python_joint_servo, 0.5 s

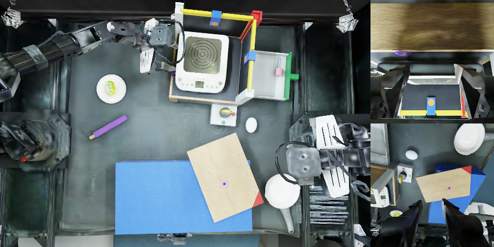R joints 6 -39 23 1 86 -1, -33 -256 297, -5 31 -95, -99 -14 1, 32. L joints 44 18 16 -66 38 97, 258 21 111, -7 -76 -65, 100 -10 0, 63. Camera -4 5 848, 8 -2 -100, 0 -100 2
right.servo_j([0.104, -0.682, 0.408, 0.025, 1.505, -0.011])
right.gripper.move(0.032)
left.servo_j([0.768, 0.314, 0.288, -1.156, 0.666, 1.692])
left.gripper.move(0.063)

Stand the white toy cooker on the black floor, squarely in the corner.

left.servo_j([0.726, 0.370, 0.207, -1.135, 0.646, 1.630])
left.gripper.move(0.064)
